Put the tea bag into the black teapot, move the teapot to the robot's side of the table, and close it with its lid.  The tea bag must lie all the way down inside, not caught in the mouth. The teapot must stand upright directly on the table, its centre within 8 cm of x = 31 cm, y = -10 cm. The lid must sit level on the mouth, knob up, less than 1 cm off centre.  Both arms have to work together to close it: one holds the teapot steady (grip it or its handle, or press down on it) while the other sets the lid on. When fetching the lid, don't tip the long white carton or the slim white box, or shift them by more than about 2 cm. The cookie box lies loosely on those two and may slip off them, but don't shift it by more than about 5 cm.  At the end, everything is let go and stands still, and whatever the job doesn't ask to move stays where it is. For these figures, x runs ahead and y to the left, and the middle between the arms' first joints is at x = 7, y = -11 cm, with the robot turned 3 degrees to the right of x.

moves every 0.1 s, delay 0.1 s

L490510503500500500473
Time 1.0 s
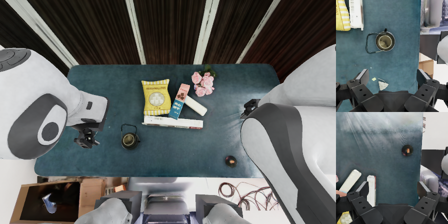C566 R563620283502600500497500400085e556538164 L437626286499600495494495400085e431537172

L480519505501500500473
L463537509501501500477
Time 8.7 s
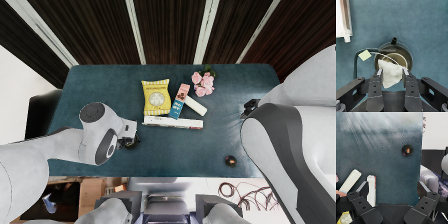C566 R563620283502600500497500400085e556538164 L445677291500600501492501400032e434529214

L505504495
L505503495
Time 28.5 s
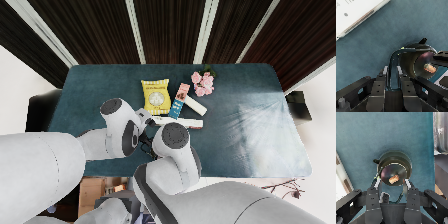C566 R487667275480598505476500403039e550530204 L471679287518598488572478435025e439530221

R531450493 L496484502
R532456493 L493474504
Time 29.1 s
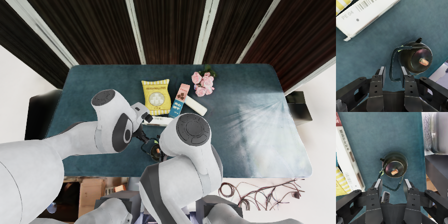C566 R493650274478597506476501403039e561530185 L468667289518598487572478434028e436529211

R512503497498501496500 L488470508
R511503498498502496500 L493483504
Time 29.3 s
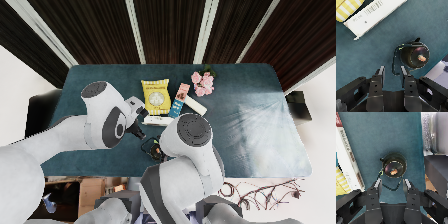C566 R494650274479598506477501403039e561531184 L466660291518598488572479434028e435529205

R510503498498502497500 L497494501
R510502498498502497500
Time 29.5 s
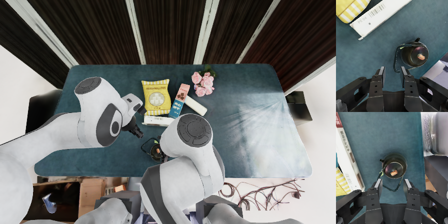C566 R494650274479598505477500403039e561531184 L464657292518598489572479434028e434529202

R508502499499502497500 L500503500
R505501499 L500503501
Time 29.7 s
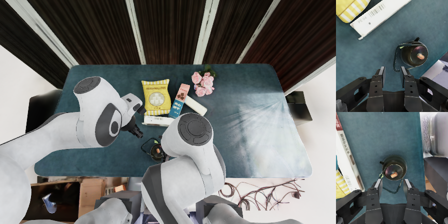C566 R496650274480598505476500403039e561531184 L464657292518598489572479434028e434529202

L500503501
L500503501
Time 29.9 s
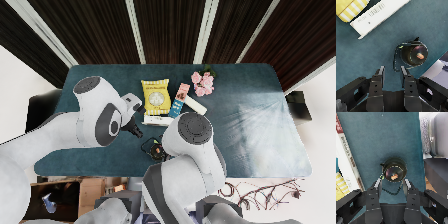C566 R497651274482598505475500403039e561531184 L464657292518598489573479435028e434529202

L501503501
L502503501
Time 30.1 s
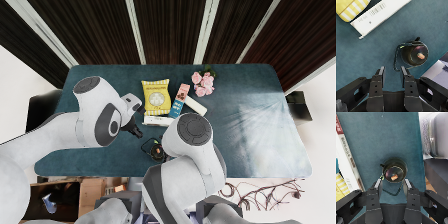C566 R496651274482598505475500403039e561531183 L464657292518598488573479435028e434529202

L502503501
L503502502
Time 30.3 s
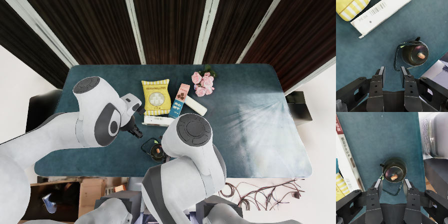C566 R496651273482598505475500403039e561531183 L464657291518598488573479435028e434529202

L503501502
L502500502
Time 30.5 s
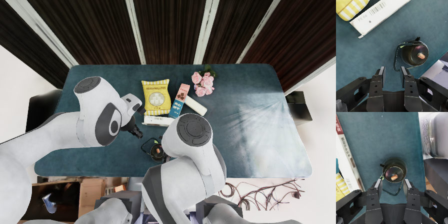C566 R496651273482598505475500403039e561531183 L464657292518598488573478435028e434529203

hold
hold
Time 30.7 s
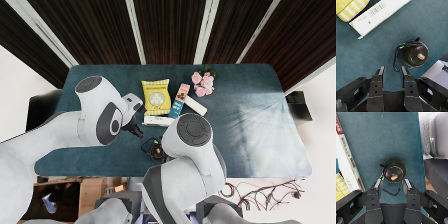C566 R496651273482598505475500403039e561531183 L464657292518598487573478435028e434529203

hold
hold
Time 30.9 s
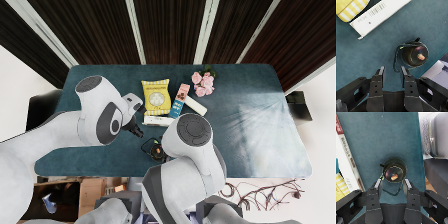C566 R496651273482598505475500403039e561531183 L464657292518598487573478435028e434529204

hold
hold
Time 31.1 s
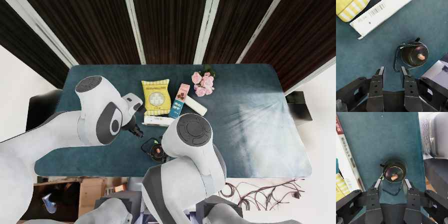C566 R496651273482598505475500403039e561531183 L464657292518598487573478435028e434529204

hold
hold
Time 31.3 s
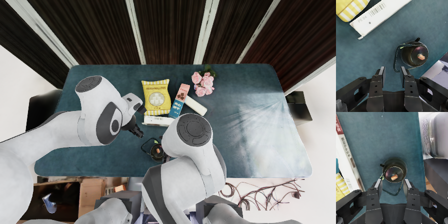C566 R496651273482598505475500403039e561531183 L464657292518598487573478435028e434529204

hold
hold
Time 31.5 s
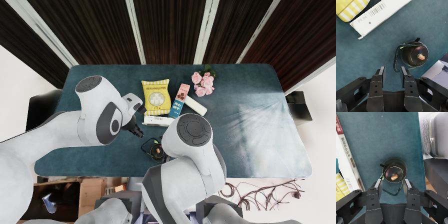C566 R496651273482598505475500403039e561531183 L464657292518598487573478435028e434529204

hold
hold
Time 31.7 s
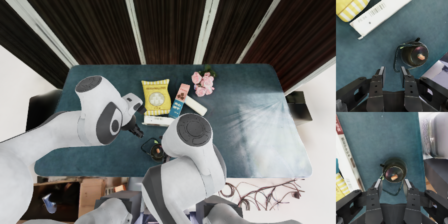C566 R496651273482598505475500403039e561531183 L464657292518598487573478435028e434529204

hold
hold
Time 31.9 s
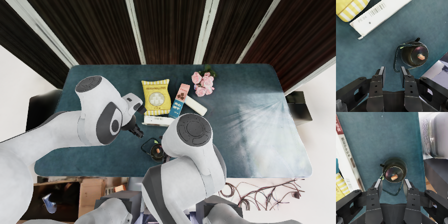C566 R496651273482598505475500403039e561531183 L464657292518598487573478435028e434529204

done
